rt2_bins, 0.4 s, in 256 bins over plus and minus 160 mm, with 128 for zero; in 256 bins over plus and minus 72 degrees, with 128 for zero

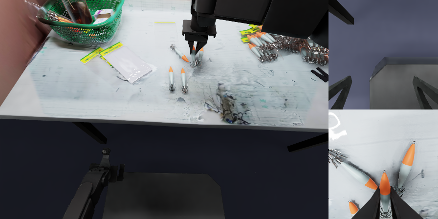R 663 -84 41, -1 0 -100, -7 -100 0, 14. L 303 255 -346, 35 -1 -94, -1 -100 1, 99. Base. Camera 220 22 400, 48 -1 -88, 2 -100 2

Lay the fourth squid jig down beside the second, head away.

0 84 99 140 128 126 135 255 128 128 128 128 128 128 1 128 128 128
